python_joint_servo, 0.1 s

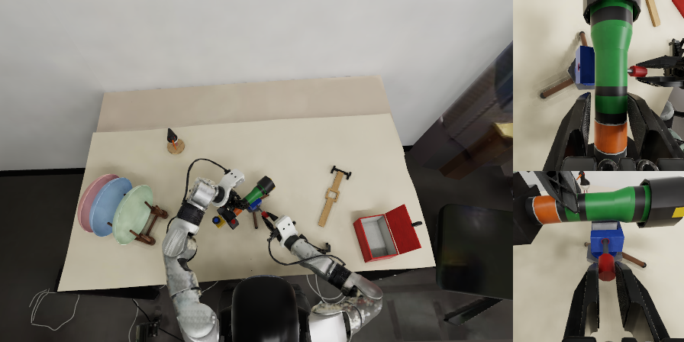R joints -25 -49 51 -16 48 0 -15, 315 -31 74, 76 60 -25, 61 -79 -1, 14. L joints -86 36 -58 42 -49 65 -58, 351 43 110, 1 -61 -79, -70 -57 44, 30. Camera 29 24 1023, 43 -3 -90, -3 -100 1
right.servo_j([-0.440, -0.861, 0.895, -0.277, 0.842, -0.002, -0.259])
right.gripper.move(0.014)
left.servo_j([-1.497, 0.628, -1.005, 0.729, -0.847, 1.129, -1.007])
left.gripper.move(0.030)

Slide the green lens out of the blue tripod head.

right.servo_j([-0.430, -0.872, 0.896, -0.294, 0.832, -0.007, -0.265])
right.gripper.move(0.000)
left.gripper.move(0.000)
